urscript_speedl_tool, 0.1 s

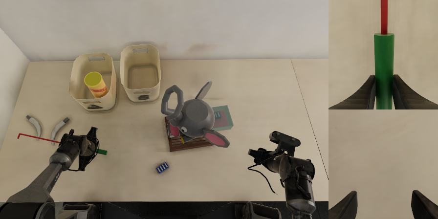R 352 754 156, 14 94 30, 92 0 -40, 57. L -300 839 212, -8 98 17, 21 -15 97, 18. Camera 915, -1 91 42, 100 1 0

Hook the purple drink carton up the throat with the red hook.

speedl(in_tool([0.000, 0.000, 0.000, 0.00, 0.00, 0.00]), a=5) # right
rq_move(104) # right
speedl(in_tool([0.004, -0.024, -0.034, -0.22, 0.12, 0.65]), a=5) # left
rq_move(247) # left
